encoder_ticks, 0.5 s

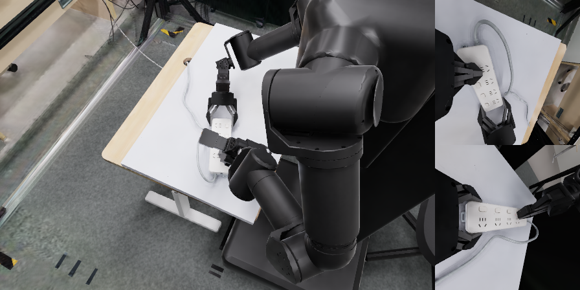R joints -16 -19 36 -52 24 -28 65, 277 -71 17, -26 66 -70, 93 37 0, 71. L joints 22 26 -37 -110 56 22 38, 217 53 49, 46 -26 -85, 6 -95 32, 0. Camera 20 525 976, 21 -46 -86, -91 -41 -1
1870,1828,2457,1451,2320,1730,2790,71,2294,2345,1631,802,2689,2301,2482,0

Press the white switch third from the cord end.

1870,1828,2457,1451,2320,1730,2790,58,2262,2299,1614,790,2696,2344,2545,0
